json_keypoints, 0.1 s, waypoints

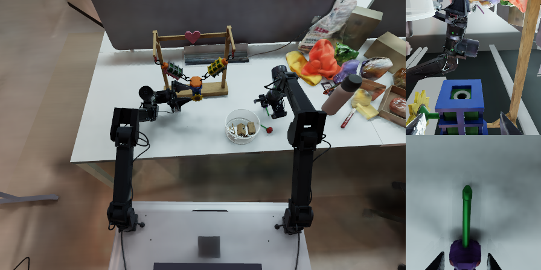R 545 -282 26, 26 7 -96, -22 98 1, 33. L 526 86 129, 8 -99 8, 100 8 -1, 60. Camera -95 13 865, 48 2 -87, 1 -100 -1
{"right": {"points": [514.4, -290.2, 141.6, 551.1, -308.1, 25.7, 539.4, -256.1, 26.2]}, "left": {"points": [516.0, 205.3, 118.4, 565.7, 89.5, 128.2, 486.2, 82.9, 128.9]}}

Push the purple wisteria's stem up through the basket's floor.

{"right": {"points": [517.2, -288.2, 133.3, 555.0, -305.8, 17.7, 543.5, -254.3, 18.1]}, "left": {"points": [516.5, 195.4, 124.8, 550.7, 78.2, 134.8, 501.4, 74.2, 134.4]}}
